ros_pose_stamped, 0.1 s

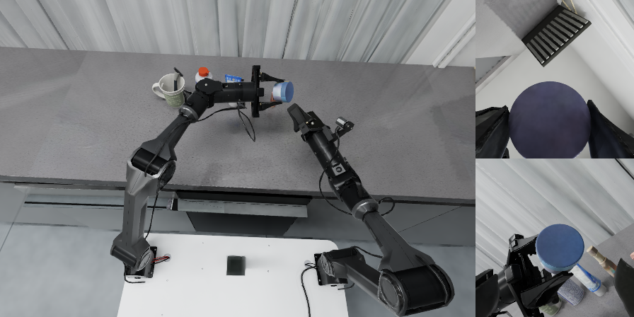R 352 -166 236, 90 43 10, 36 -59 -72, 91. L 434 -107 227, 16 -98 -10, 71 4 70, 55. Camera -109 8 795, 48 0 -88, 3 -100 2
right_pose: {position: {x: 0.3524, y: -0.1658, z: 0.2357}, orientation: {x: -0.661, y: 0.123, z: -0.599, w: 0.435}}
right_gripper: {position: 0.0905}
left_pose: {position: {x: 0.4338, y: -0.1067, z: 0.2270}, orientation: {x: 0.661, y: 0.338, z: -0.206, w: 0.637}}
left_gripper: {position: 0.0546}

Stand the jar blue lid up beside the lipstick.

right_pose: {position: {x: 0.3503, y: -0.1645, z: 0.2433}, orientation: {x: -0.651, y: 0.119, z: -0.606, w: 0.440}}
right_gripper: {position: 0.0913}
left_pose: {position: {x: 0.4182, y: -0.1093, z: 0.2530}, orientation: {x: 0.643, y: 0.318, z: -0.236, w: 0.655}}
left_gripper: {position: 0.0136}
